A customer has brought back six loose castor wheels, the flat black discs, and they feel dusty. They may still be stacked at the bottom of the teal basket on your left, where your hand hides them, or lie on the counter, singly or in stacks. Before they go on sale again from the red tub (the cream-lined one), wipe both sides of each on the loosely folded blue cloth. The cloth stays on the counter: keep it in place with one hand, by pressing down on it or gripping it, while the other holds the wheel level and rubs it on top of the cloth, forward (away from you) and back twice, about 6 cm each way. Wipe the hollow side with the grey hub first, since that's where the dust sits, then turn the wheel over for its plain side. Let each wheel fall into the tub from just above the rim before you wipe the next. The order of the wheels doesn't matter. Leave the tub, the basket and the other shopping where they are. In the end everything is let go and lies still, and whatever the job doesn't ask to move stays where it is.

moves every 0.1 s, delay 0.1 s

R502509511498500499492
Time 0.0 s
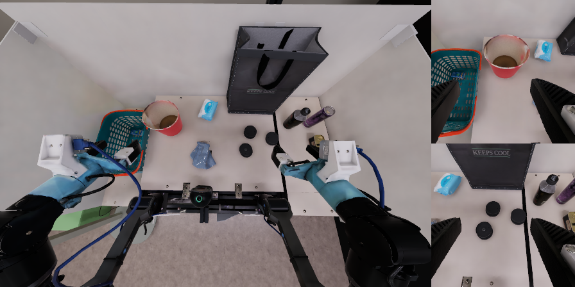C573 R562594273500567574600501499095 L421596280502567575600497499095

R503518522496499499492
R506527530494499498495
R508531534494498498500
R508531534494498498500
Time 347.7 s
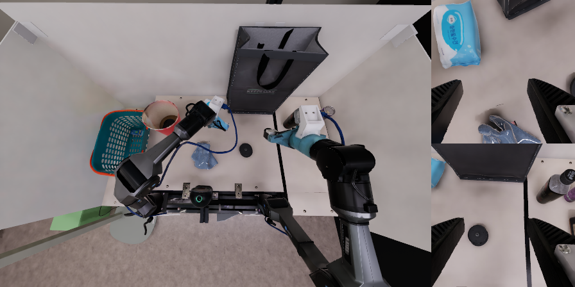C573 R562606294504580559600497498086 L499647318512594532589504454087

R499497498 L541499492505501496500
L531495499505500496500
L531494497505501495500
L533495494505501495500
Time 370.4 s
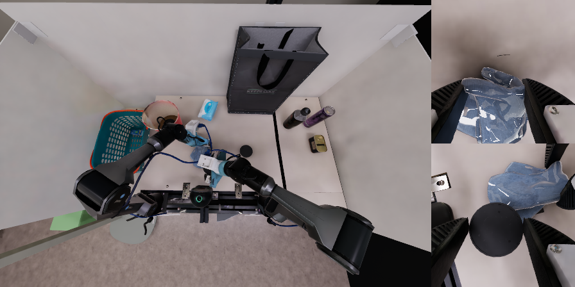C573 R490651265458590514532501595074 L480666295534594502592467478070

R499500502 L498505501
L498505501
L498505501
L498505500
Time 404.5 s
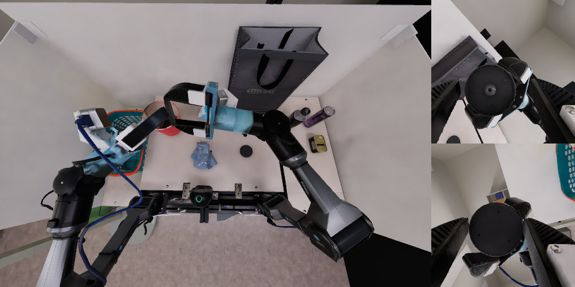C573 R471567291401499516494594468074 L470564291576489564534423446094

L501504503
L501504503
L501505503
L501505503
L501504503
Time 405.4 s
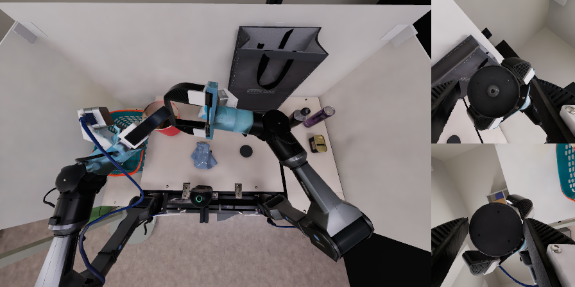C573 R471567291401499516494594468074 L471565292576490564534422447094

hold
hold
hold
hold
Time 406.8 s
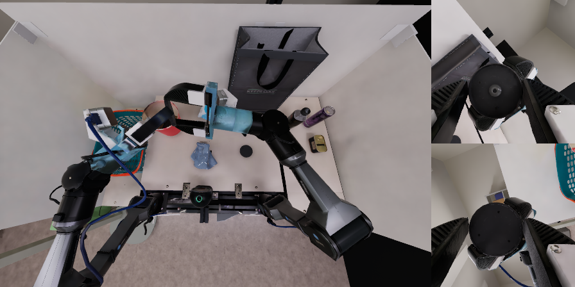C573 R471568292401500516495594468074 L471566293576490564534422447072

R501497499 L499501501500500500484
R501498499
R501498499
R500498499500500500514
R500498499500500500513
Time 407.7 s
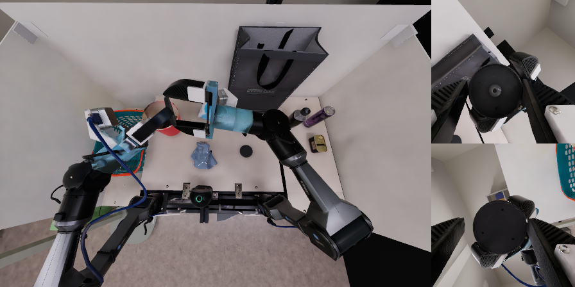C573 R471567292401499516494594467085 L471567293576490564534422448072

R504501501 L498498498
R507502502 L494497497
R510503503 L489497496
R512504505 L487496494
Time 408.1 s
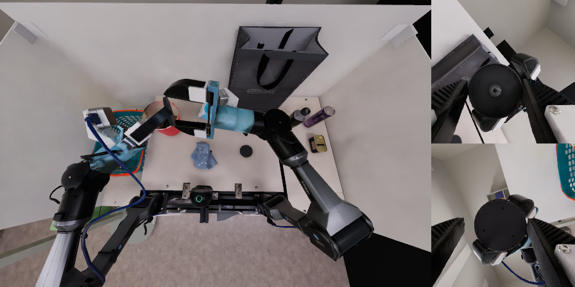C573 R472567292401499516494594468085 L469567293576490564534422448072

R509506504 L486495492
R505508503 L487493489
R502517504502500497460 L495503488501503505490
R501524506505500496460 L504513488502504510490
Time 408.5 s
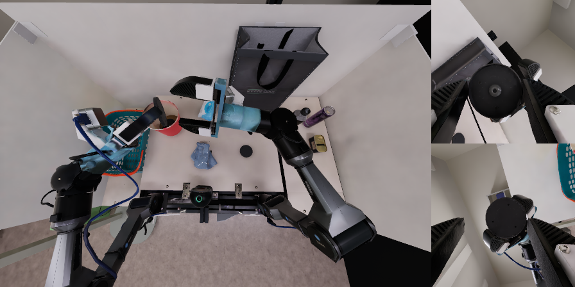C573 R475567292401499516494595469073 L464568293576491565535421449072

R501533509509499494460 L512525488504506516490
R501539510511499492475 L516534489504507519490
R500533509508499493488 L513526491504506515490
R500537510507499493500 L513529491503507515490
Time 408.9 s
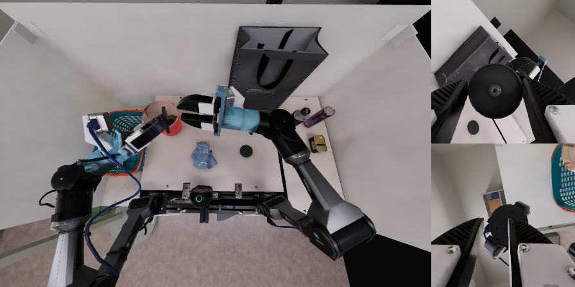C573 R476573294401502516499598480030 L467577290580503560544430444072

R501541510509499492500 L514533492503508516490
R501539509508499492500 L513530492503507514490
R501544509509498491500 L513534492503508516490
R502548508510497490500 L513537492503508517490
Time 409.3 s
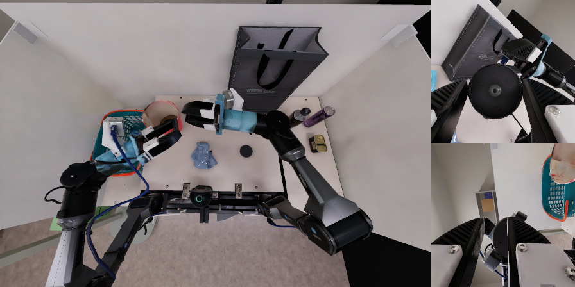C573 R477581296401506516505599491030 L470587287583514554550439438072

R502544507508497490500 L511532493503507515490
R502548506509497490500 L510534493503507516490
R502551505510496489500 L510537494504508517490
R501547503509496490500 L508532496504506514490
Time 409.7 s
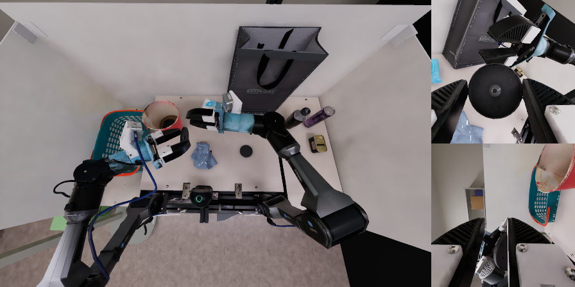C573 R478592298402513514514599503030 L474599284585528545553450431072

R502550503510496490500 L507534495504507515490
R503552502511495489500 L507537494504508516490
R502547501509495490500 L506532494504507514490
R503550501509495490500 L506534493505508514490
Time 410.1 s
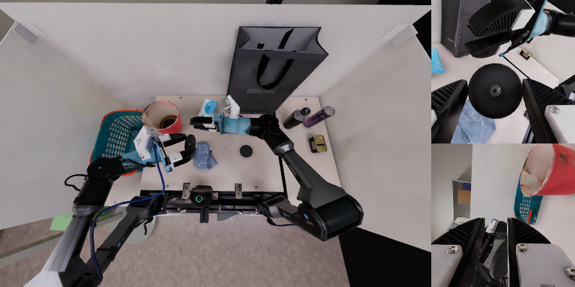C573 R479603299403521513523596516030 L476611281583540538553461425072

R504553500510494490500 L505537492505510515490
R504547500509495491500 L504531493505508513490
R505549499509494490500 L503533492505509514490
R505552499511494490500 L503536492505510516490
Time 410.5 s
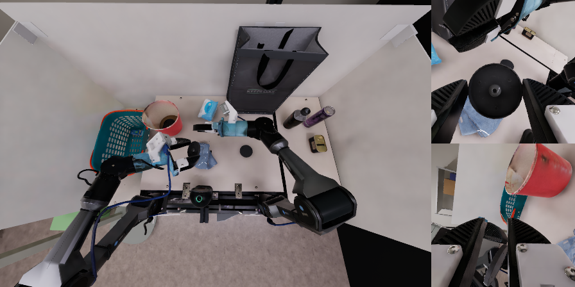C573 R480614299404527511529591528030 L477622278580550531550472418072

R505546499509495491500 L502530494505509513490
R506549499509494491500 L500532493505510514490
R508552499510494490500 L499534491506511515490
R507545499508495491500 L500528493505509512490
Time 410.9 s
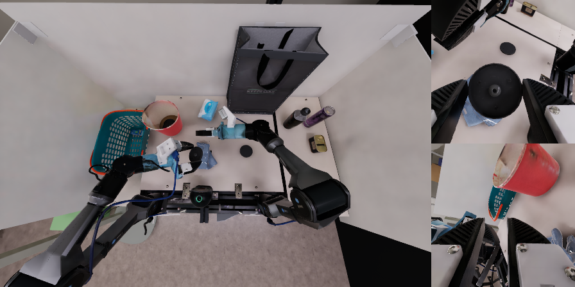C573 R481625299406533509534585541030 L477634275575561524542483411072

R508548498509495490500 L498530492506510514490
R509548498509494491500 L498531492506511514490
R508543498508495492500 L498525494506510512490
R508540497506495492500 L497523495505509511490
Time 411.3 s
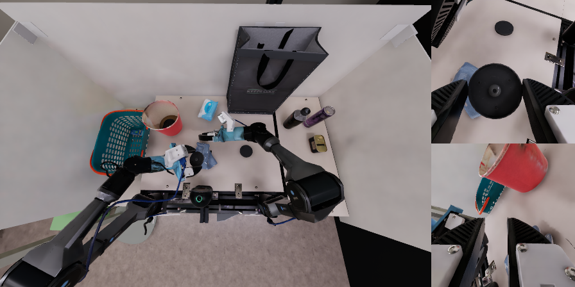C573 R483636299408539508537577552030 L476644271568571518532493406072

R508537496506495493500 L498519496505508509490
R507535495505496494500 L498518496505508508490
R507533495504496494500 L498516497504507507490
R506529495503497495500 L498513498504506506490
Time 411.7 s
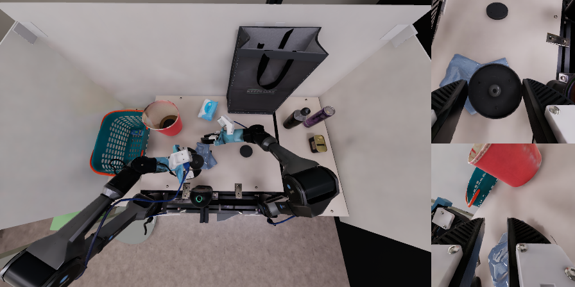C573 R485643298410543507538571560030 L475650270564576514524498403072

R506525496502497496500 L498510499504505505490
R506524496501498496500 L499508499504504505490
R506523496501498496500 L499508499503503504490
R505522495501498496500 L499508500503503504490
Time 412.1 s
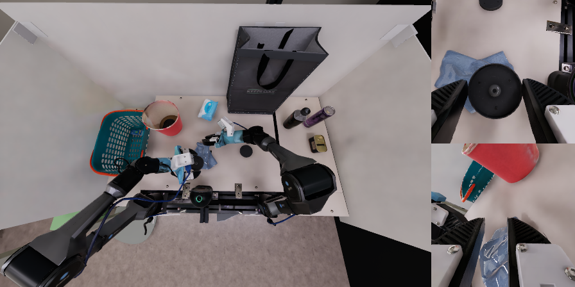C573 R486646298411545507538567564030 L475653269561579513519502402072

R505522495501498497500 L499508500503503504490
R505520496500498497500 L499505500503503503490
R504517496498499497500 L499502501502501502490
R503514497498500498500
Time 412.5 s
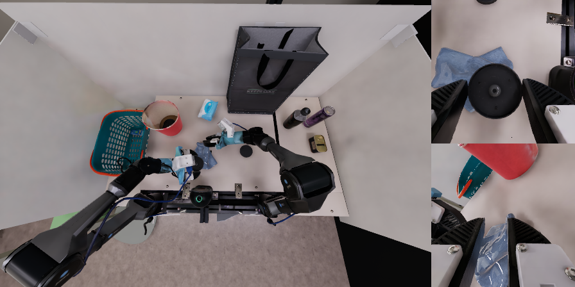C573 R486649298411546507538565566030 L474655268559580512516503401072

R502513496498500498500
R502513496498500498500
R502513496497500498500
R502510496
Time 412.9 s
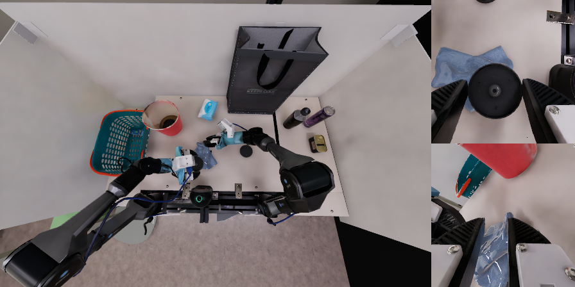C573 R487650298412547506539565565030 L474655268558580512515504401072

R501506498
R501503499
hold
hold
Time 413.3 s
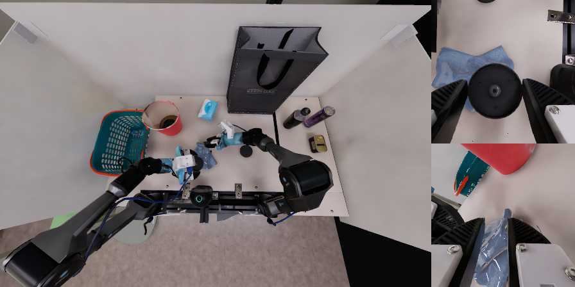C573 R487652297412547506539566564030 L474655269558580513516504401072

hold
R502506499 L502505501
R503513499 L504510502501501500490
R503517499 L504515502
R502516501 L504517501
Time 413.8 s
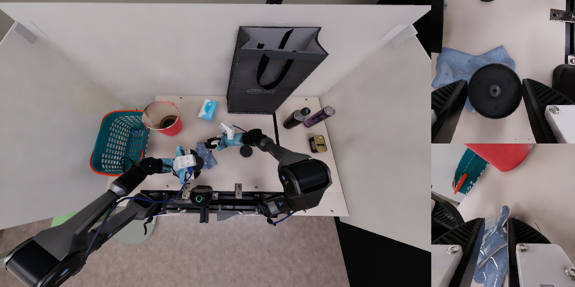C573 R488655297412548505539565565030 L475657269558581514516505401072

R501513502 L503516501
R500511502 L502515500
R502511501 L502512500
R504512500 L501509499
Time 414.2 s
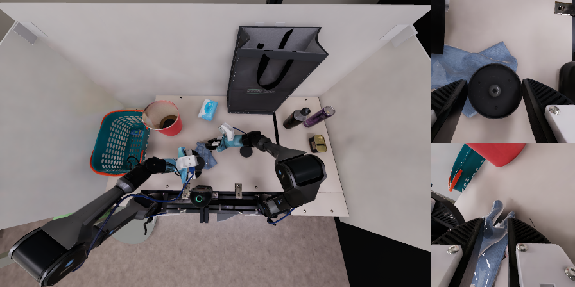C573 R488659297412547505539565565030 L475662270558580514516506401072

R504513500 L501507499
R505513500 L501505499
R505513500 L500503508
R505513500 L500500517
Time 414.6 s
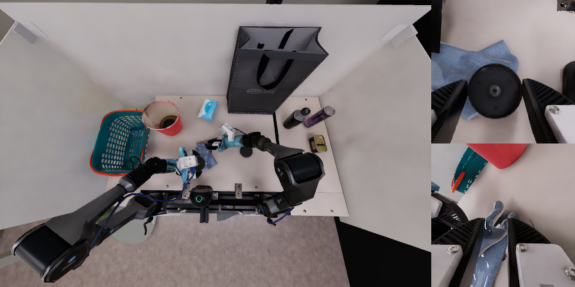C573 R488659297410544505537566566030 L475663270558580514515506401072

R505513500499500497500 L499498531
R504513498499500497500 L498497542
R503513498499500497500 L497499533
R503512498499500497500 L496500526
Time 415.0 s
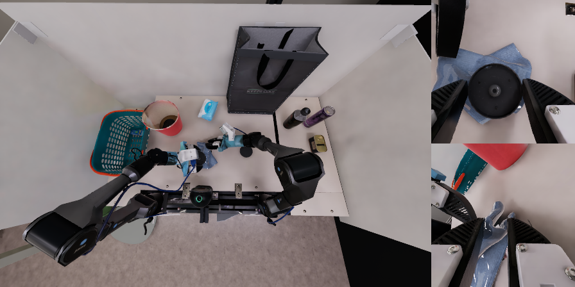C573 R488659298410544506537566565030 L476662280559580513515505401072

R503512498499500497500 L496502521
R503511498499500497500 L498502505
R503510498499500497500 L499503490
R503510498499500497500 L499504473
